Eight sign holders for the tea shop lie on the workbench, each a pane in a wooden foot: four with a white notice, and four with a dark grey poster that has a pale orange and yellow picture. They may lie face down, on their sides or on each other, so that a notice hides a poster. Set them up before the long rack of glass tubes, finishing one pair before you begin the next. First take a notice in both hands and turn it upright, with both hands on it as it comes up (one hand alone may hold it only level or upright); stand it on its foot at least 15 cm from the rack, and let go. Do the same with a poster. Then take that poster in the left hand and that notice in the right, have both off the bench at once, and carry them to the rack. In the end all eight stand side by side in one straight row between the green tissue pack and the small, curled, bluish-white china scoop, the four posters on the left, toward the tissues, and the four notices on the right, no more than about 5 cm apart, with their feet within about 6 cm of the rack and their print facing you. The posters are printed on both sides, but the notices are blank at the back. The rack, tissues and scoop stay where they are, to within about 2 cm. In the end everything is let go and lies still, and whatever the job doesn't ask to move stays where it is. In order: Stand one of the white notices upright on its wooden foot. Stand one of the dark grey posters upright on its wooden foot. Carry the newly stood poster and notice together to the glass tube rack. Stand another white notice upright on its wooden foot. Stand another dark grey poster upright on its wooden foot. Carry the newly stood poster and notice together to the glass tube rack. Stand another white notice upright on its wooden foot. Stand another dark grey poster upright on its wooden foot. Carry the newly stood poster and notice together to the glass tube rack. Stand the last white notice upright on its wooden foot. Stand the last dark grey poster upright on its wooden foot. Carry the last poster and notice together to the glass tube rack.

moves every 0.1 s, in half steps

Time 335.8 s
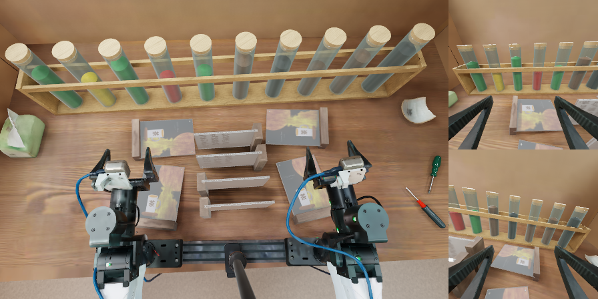C572 R564643297489503599598485511094 L442645295494504600600503506093

R490496500500498500478 L507500503497504502467
R483492500500498500478 L512502504495510503467
R458480499503496501490 L527502508490520510484
R444466500504496502500 L544496511487532516500
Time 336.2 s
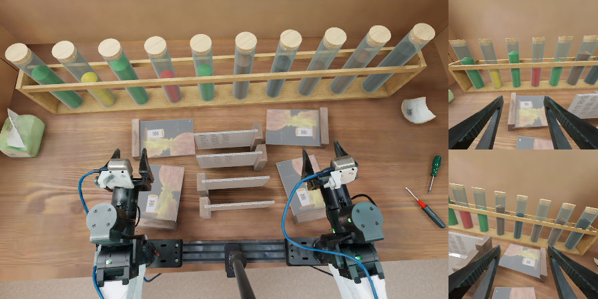C572 R557644297481504598597485519073 L444649296498511599600504501061

R441454499507500503500 L556486515485542520500
R452446501507506507500 L562476516487546523500
R463440499511510509500 L565476516488550525500
R467444498511508512500 L567476517488552525500
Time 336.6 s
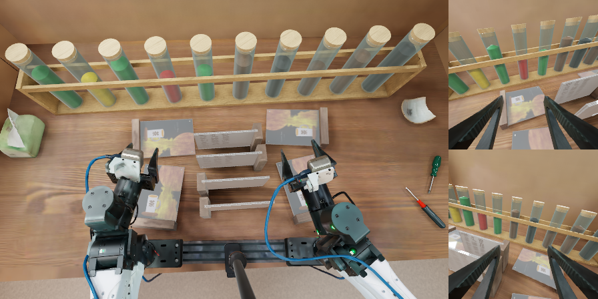C572 R544641296473502596595484527073 L451650298517525595597511480061

R467452498509506513500 L569478516488554525500
R463454496510502515500 L569480516488554525500
R461458496509500516500 L572484513488554525500
R459464494507498514500 L571484515489554522500
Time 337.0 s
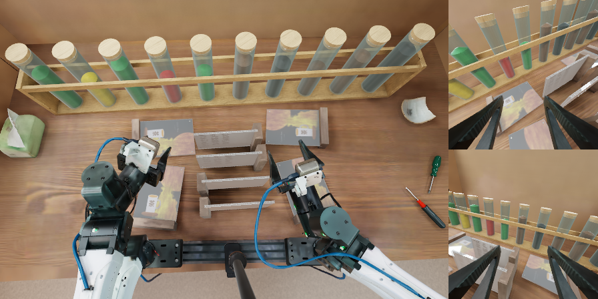C572 R535638294469497595594486530073 L460651301535540585588515456061

R461472493506496513500 L569482516489554522500
R461472493507494514500 L567482517490554521500
R461476493506494513500 L568482519492556520500
R458484492504492509500 L568484519492556520500
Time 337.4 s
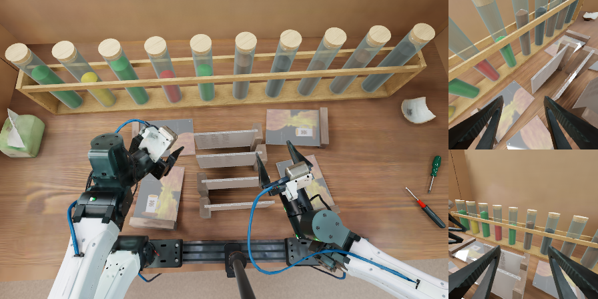C572 R528636293464492593593490535073 L469652304549556567573515434061

R460488491502492511500 L568484519492554520500
R461486493502492511500 L567484520494554519500
R467486494502492511500 L564482522494554516500
R471484493502494511500 L564486522493554515500
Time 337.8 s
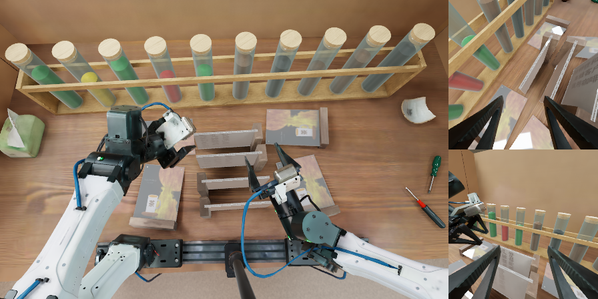C572 R521637291459491591591491541073 L478654307557569545553510416061

R477482494502496511500 L566488522493554515500
R483480497502498511500 L567488524493554515500
R490480500501500509500 L566490525493554512500
R494478502501500509500 L566492525492554510500
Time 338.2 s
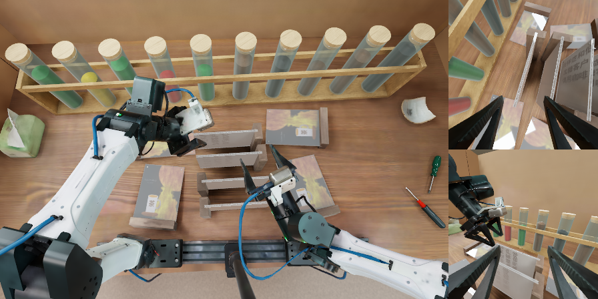C572 R519637290457491590590491543073 L486655310557579520531502405061

R496476501501500509500 L548490518499540506500
R496476501502500511500 L545494516504534502500
R496474501502500511500 L541498511503528501500
R496474501502500511500 L541506511498526501500
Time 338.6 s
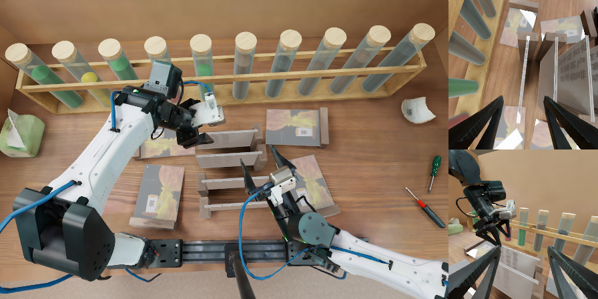C572 R519637290457491590590492543073 L492656312556582509516500401061

R496476501501500509500 L537508508498522501500
R497480502502500506500 L528500505502516499500
R500488500 L524498503503512498500
R500496500 L521500503502508496500
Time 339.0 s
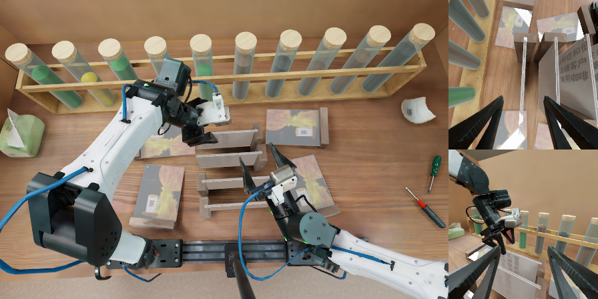C572 R519634291457488590590495543073 L495658313556583505511499401061

L522506504501508497500
L522510504501506497500
L525510505502506496500
L521506503502504496500
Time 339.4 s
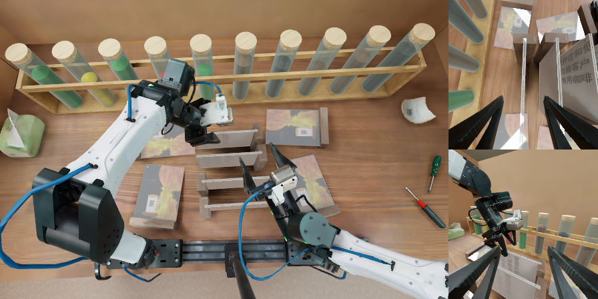C572 R519634291457488590590495543073 L497659313556583505509500400061

L516506499
L512506497
L511508498
L511508498
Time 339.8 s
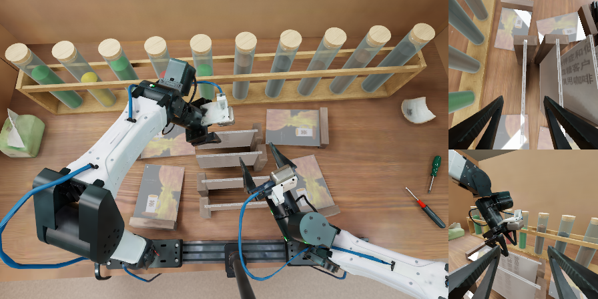C572 R519634291457488590590495543073 L497659313556582505509500400061

L511508498
L509506496
L508502497
L505500497
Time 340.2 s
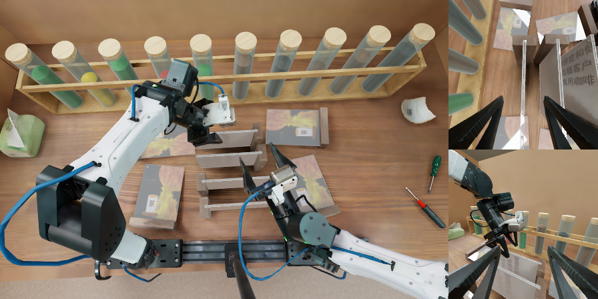C572 R519634291457488590590495543073 L498660313556582504508500400061

hold
hold
hold
hold
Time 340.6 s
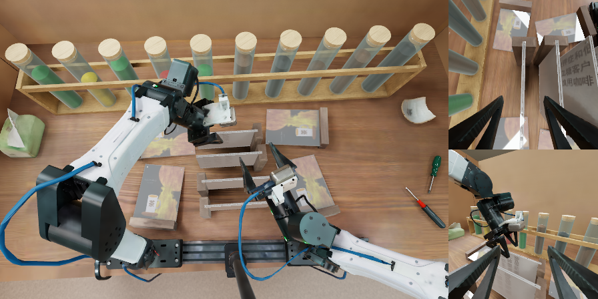C572 R519634291457488590590495543073 L498660313557582504508499400061

hold
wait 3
R489496498501500502500 L503504501
R477492494504498502500 L506506501
R452488487506496505500 L514516500502502499500
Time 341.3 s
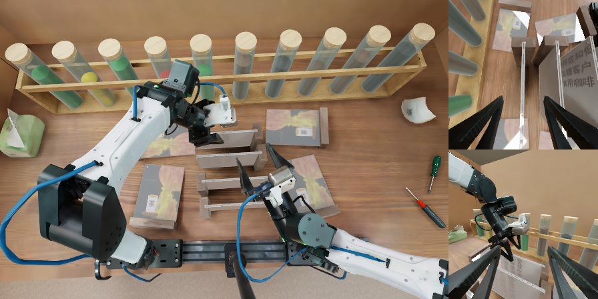C572 R516632289456485588590497544073 L499661313558582504508500400061

R436488481508492504500 L521524503
R436494481507494500500 L522528500499500498500
R450500481506490498500 L529536500498500497500
R460502481504484499500 L537544501499500496500
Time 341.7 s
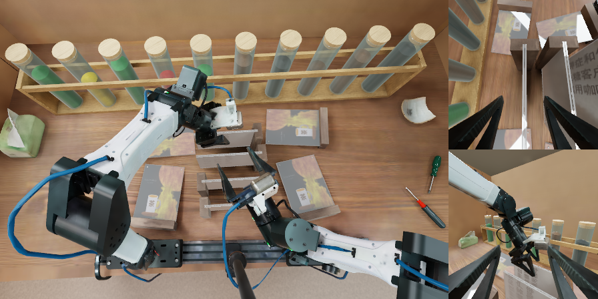C572 R505630286451480585587500550073 L504666314559580505506502400061

R472504488504486499500 L538544498
R475502493504488499500 L531540496495500496500
R480502499503492498500 L521524498
R484502501501494497500 L514516500
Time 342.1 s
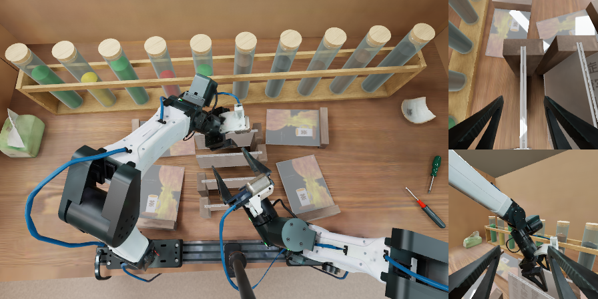C572 R503629285448478583585500553073 L509672314561579504506501400061

R489502502 L507508500
R492504503 L503504501
R495506503
R497504502
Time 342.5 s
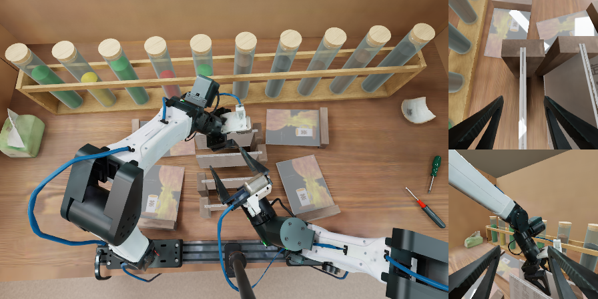C572 R502629285447479582584499554073 L510673314561579504506500400061

R497506502 L500500500502498499460
R496506501 L500500500502500499460
R498506501 L499500498500500500461
R499504503 L498498501501500502478
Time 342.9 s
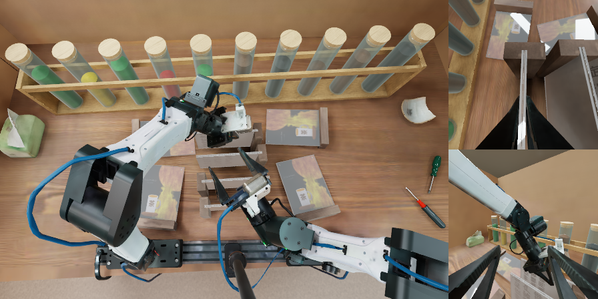C572 R501629285446479581583499555073 L511672314562578505507501400007

R502504503 L498500497499500503494
R501504502 L496498498499500503495
R501504502 L496498498499500503495
L496496498498500501495
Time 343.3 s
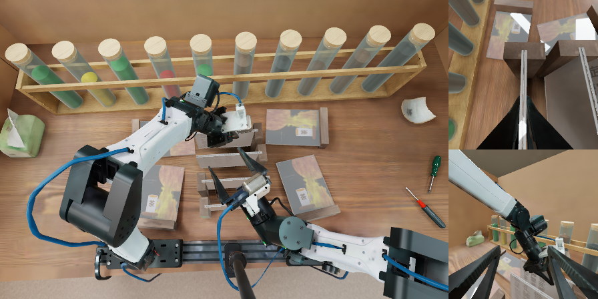C572 R501629285446479581583499555073 L511672314562578505507501400006

L497494499
L498494501
L497486502
L498478504
L499452516
L500424524
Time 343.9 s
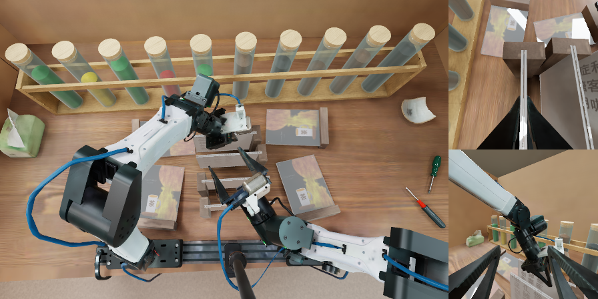C572 R501629285446479581583499555073 L509671312559580500506495400006

L496400537509492496495
L491386547515484494495
L487396541515482494495
L472392536515468494495
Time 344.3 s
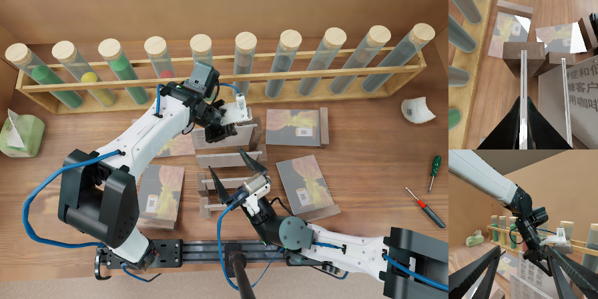C572 R501629285446479581583499555073 L509663314558581502512494401006

L460384534517456493495
L450380529515448494495
L444388524512444497495
L440402519506442498495
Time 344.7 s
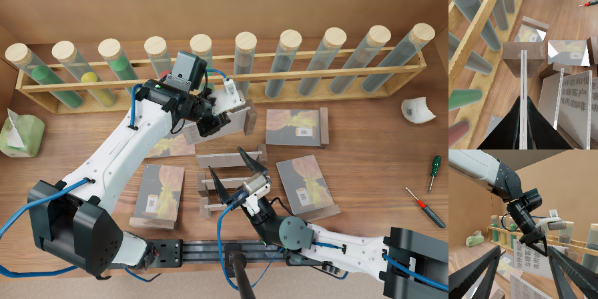C572 R501629285446479581583499555073 L503649317557580519534498406006

L438414516504440499495
L439416517504438499495
L439412517507438500495
L443414515509438499495
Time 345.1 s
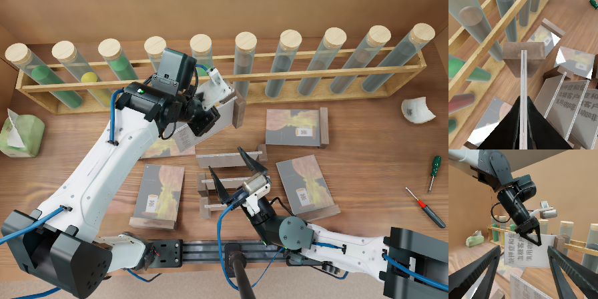C572 R501629285446479581583499555073 L496643317548582530558496419006

L445412518512438499495
L448410519514436500495
L450408519514436500495
L458408519519436499495
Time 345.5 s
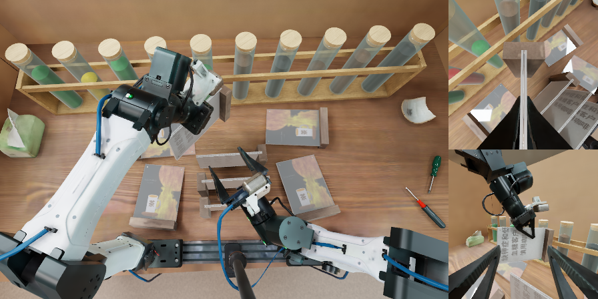C572 R501629285446479581583499555073 L489638318535584541579497439006

L462408516519438499495
L464412510519438499495
L462414512519436499495
L465416512521434498495
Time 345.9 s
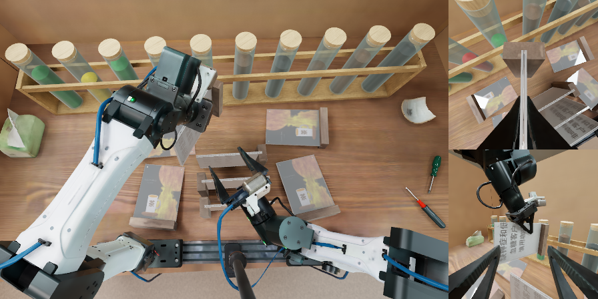C572 R501629285446479581583499555073 L487634317522585547592498461006

L465416512522434500495
L466422511522434500495
L467428513522432500495
L469436514520432501495
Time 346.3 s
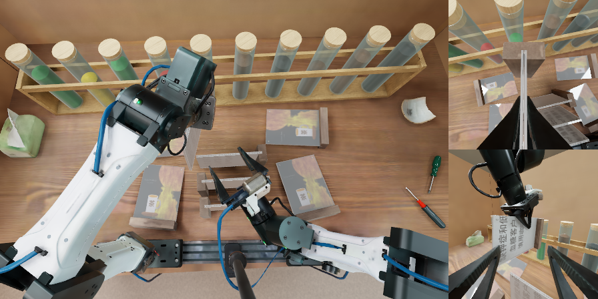C572 R501630285446479581583499555073 L486629315507585552599500487006

L471444515518432502495
L471446515521432503495
L473444514523432501495
L471442515524430503495
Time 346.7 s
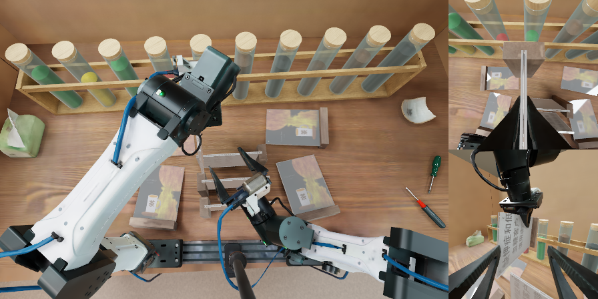C572 R501630285446479581583499555073 L485628314489587549599504515006

L472442516524430503495
L474444518526434502495
L475444517528436502495
L477446516528448502495
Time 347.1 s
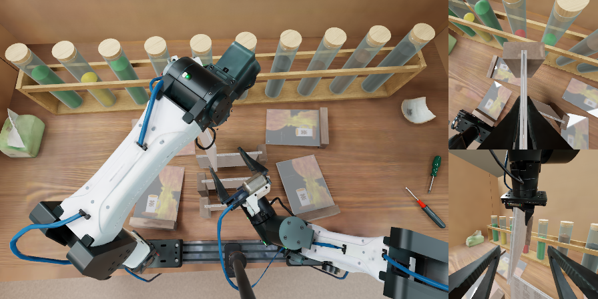C572 R501630285446479581583499555073 L484626313473586543590507542006

L478450517528458502495
L478454517526472502495
L478456517524482503495
L480458516522490507495
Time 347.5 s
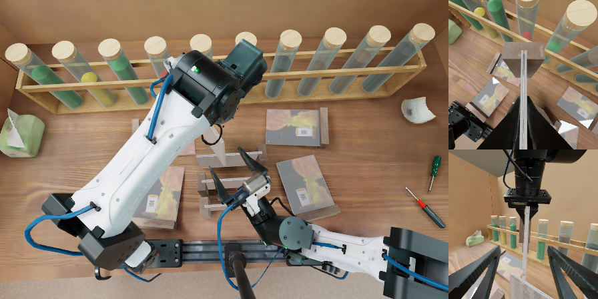C572 R501630285446479581583499555073 L485625313470585542584503553006

L479458515520494508495
L479458515520494508495
L480460514518496509495
L482464512516496509495
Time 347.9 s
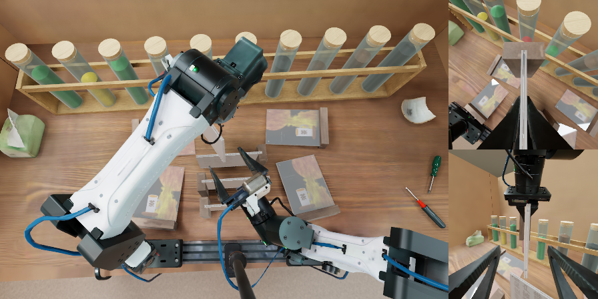C572 R501630285446479581583499555073 L484623314469583545584502555006

L484474509513498508495
L487482506509498506495
L491490501
L496494501
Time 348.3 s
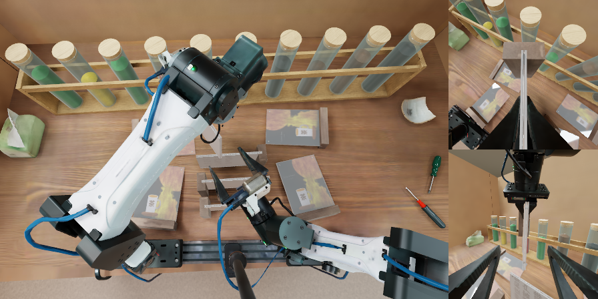C572 R501630285446479581583499555073 L482621315465580548583502556006

L499496498
L499496498
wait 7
R498498504
R496496508
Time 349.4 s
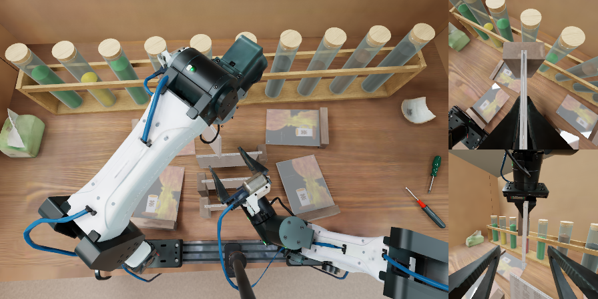C572 R501630286446479582584499555073 L482620315465580549583502556006

R486486522
R474478533
R464466539502494506500
R457462537501490509500
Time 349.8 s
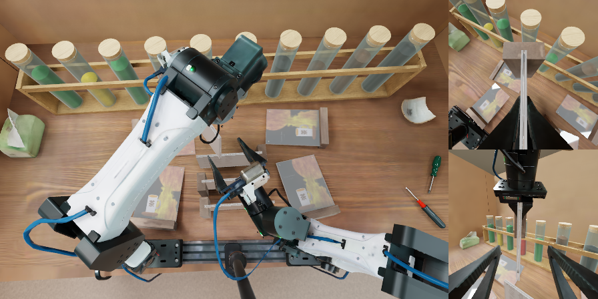C572 R500628292448480583585498553073 L482620315465580549583502556006

R458472531500490507500
R463474523500490507500
R468478520500490507500
R471482518501492504500
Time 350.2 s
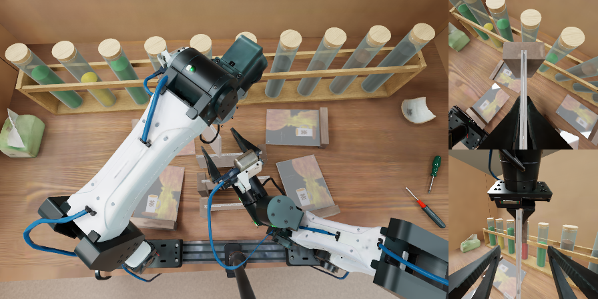C572 R497626296447479582584500555073 L482620315465580549583502556006

R471484515501494504500
R471484515499494503500
R475486513
R477484513
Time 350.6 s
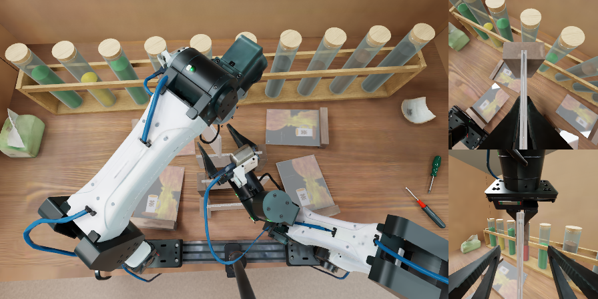C572 R495625298446479582583501555073 L482620315465580549583502556006

R477486513
R479486512
R481486508
R483488504502496503460
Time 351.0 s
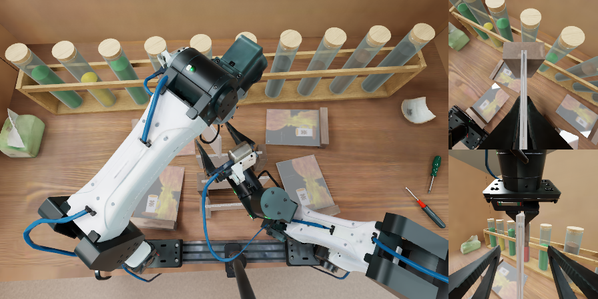C572 R494625299446479581583501556063 L482620315465580549583502556006

R483488504502496503460
R486488505501496502460
R486484505502498503466
R489488502501498504478
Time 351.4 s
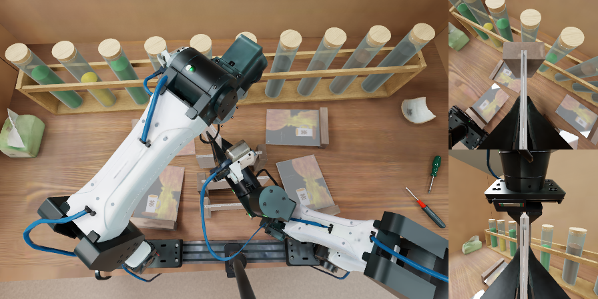C572 R493624299445479581582501557006 L482620315465580549583502556006

R494492502499498503494
R496494501499500503495
R496494501501500502495
R497494502 L503502498
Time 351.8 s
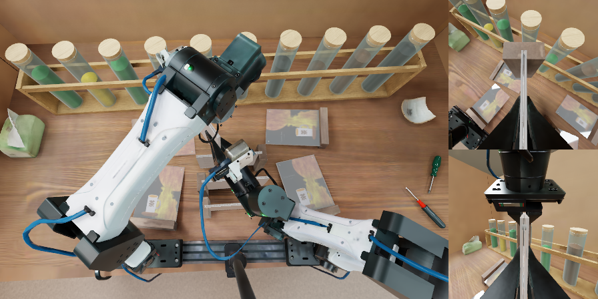C572 R492624299445479580582501557006 L481620316465580549583502556006

R498494501 L503504498
R500496500 L504504499
R500496500 L503504498
R500496500 L503504498
R500496500 L503504498
L503504498
L503504498
L503504498
L503504498
L503504498
L504504499
L503504498
R508502504498498497495 L511512502495500496495
R515506507494498495495 L516520506493498493495
R533518516487494485495 L532540515485494481495
R550530527481490476494 L547560523476492473495
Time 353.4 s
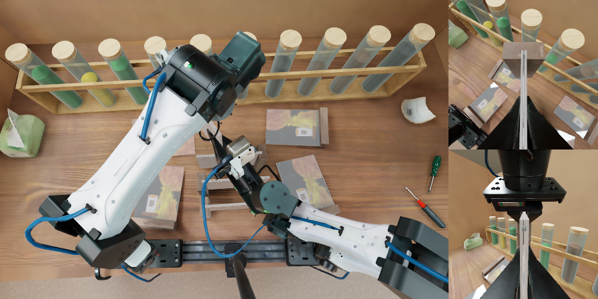C572 R494625301441485580581499559006 L483621317467582547581499559006

R562538530476488473494 L561576526467490467495
R568542529475486471494 L569584526465490463495
R569540526474484469494 L572582521463490460495
R565532524474484469494 L570576517462490458495
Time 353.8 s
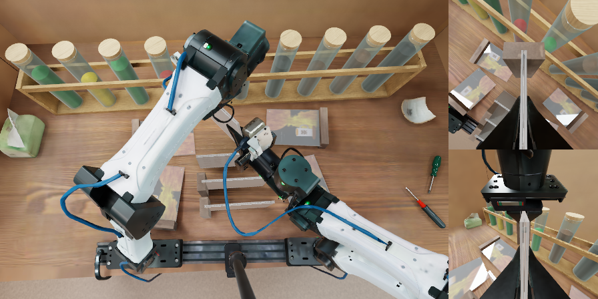C572 R505632306436511576576494565006 L492632322480592532576494565006

R561522521477482470494 L568566514463490457495
R557518519478482471494 L567560510465488459495
R555514516478482471494 L567556505463488457495
R555512516478482471494 L568552504465488456495
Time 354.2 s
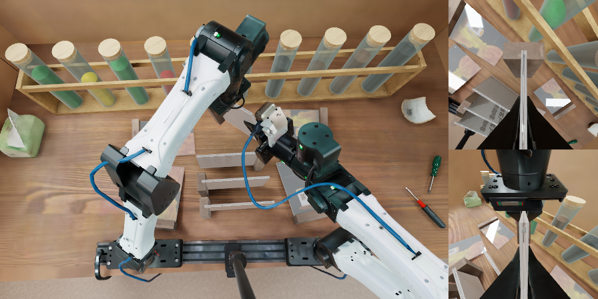C572 R516637310435536567569491572006 L502642324497599516569491572006

R555508513478482471495 L572546502465488456495
R552504515481482472495 L570542503465488456495
R551502514479482473495 L570540500467490455495
R551502514478482471495 L569536499467488455495
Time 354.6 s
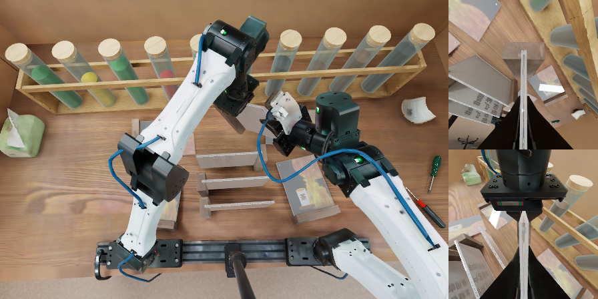C572 R526638312439559553560491579006 L512648323516599500561490579006

R551498514480482470495 L570532496467488455495
R551498514481484472495 L573530496468490457495
R551494511481484472495 L573526494468490457495
R550494509480484470495 L574524491467490455495
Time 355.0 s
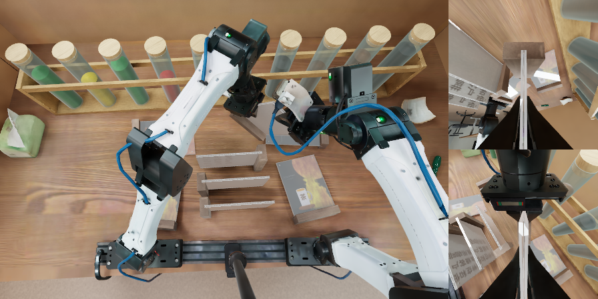C572 R535637313448577537551493586006 L523651322535593488552491585006

R549492505480484470495 L576522484465490456495
R550494499478484471495 L576522480463490457495
R548494496478486471495 L574518474463490457495
R543492495479486476495 L567516474466490460495
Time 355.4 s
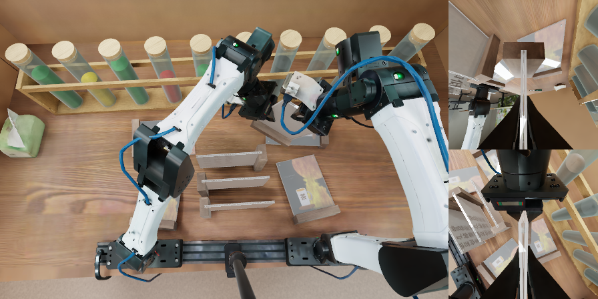C572 R545636313464591521543497590006 L536654318556580478544494589006

R525490495485488486494 L546508478471492469495
R515482494492488491494 L532496483477492477495
R510480493494490495495 L524494486481494479495
R510482493495490496495 L523494484482494481495
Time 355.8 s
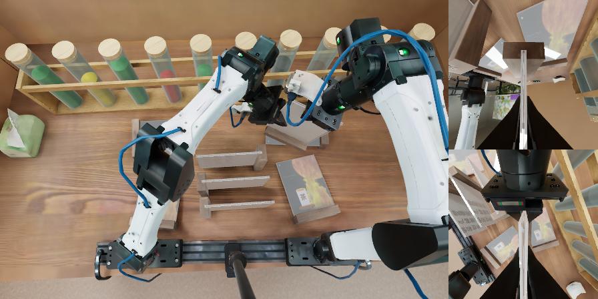C572 R549635312474596512539499592006 L543653316565571474540497592006

R505486494494492499495 L518498488481496484495
R503488493496492501495 L514500488483496485495
R499488496497494502495 L510500490485498489495
R498490494498494504495 L509502489485498489495
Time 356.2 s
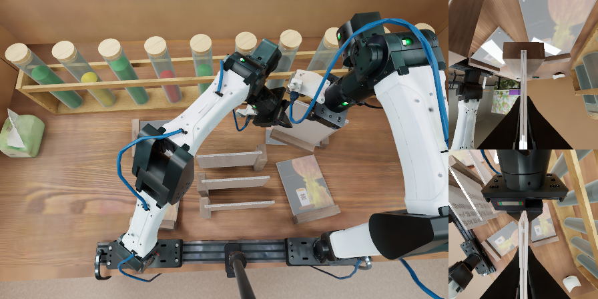C572 R552634311479597508537501593006 L546653314569567473538498593006

R500488493498494504495 L509500489485498489495
R502488492497494502495 L511500488484496487495
R495490493496494505495 L506500491485498489495
R492492496498496508495 L498504494487498492495
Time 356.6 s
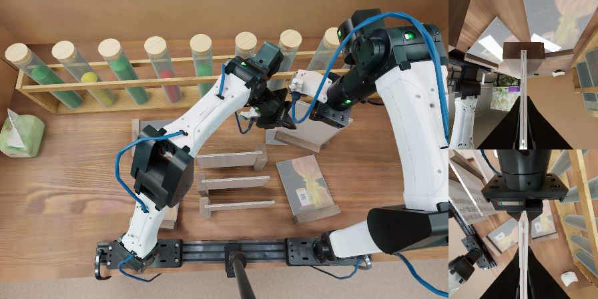C572 R553633311482598505536502593006 L548652313572564473536499593006

R491494497500496510495 L495504496488500493495
R491494497501498509495 L495504496491500494540
R489494498501498509495 L496504498491502494540
R489496495500498510495 L494502499491500494532
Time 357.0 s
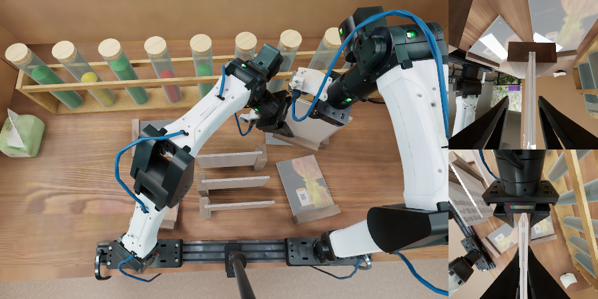C572 R553632312480598506536501593006 L548653312572562471537501593046

R493500490497498507495 L496498505495500493508
R493502490498496504495 L495502506
R493502490 L496502508
R493502490 L497502507
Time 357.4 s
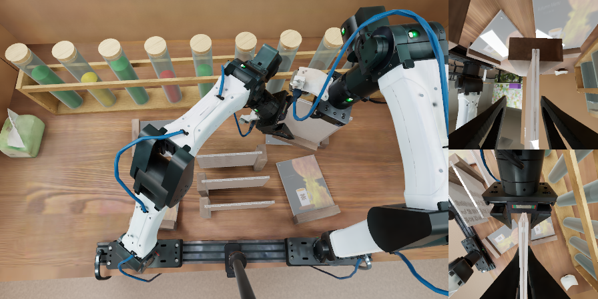C572 R552632312478597506535502594006 L548652311574560469537503593052

R496502491 L497504507
R499502491 L498504504
R500502493 L499504503
R501502494 L499504503
